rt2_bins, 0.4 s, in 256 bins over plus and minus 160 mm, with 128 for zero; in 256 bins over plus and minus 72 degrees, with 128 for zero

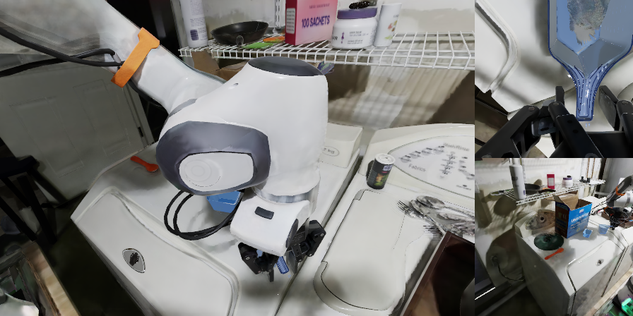R 397 -407 43, -1 -2 -100, 82 -57 0, 36. Camera 198 -513 442, 60 56 -57, 63 -77 -9

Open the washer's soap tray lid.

0 128 128 129 128 128 128 134
